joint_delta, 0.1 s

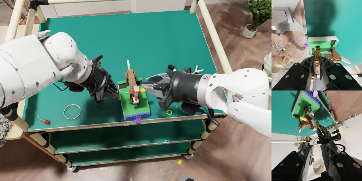R joints 9 -28 -23 -108 -84 -13 -8, 500 -58 242, 51 73 -46, -76 63 17, 25. L joints -19 -76 58 -61 91 -2 48, 537 33 143, 6 -53 -84, 100 8 2, 12. Camera 179 6 746, 51 -5 -86, -9 -100 1

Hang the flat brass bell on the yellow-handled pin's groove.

R476511506483576521547499 L511467499523481448499488
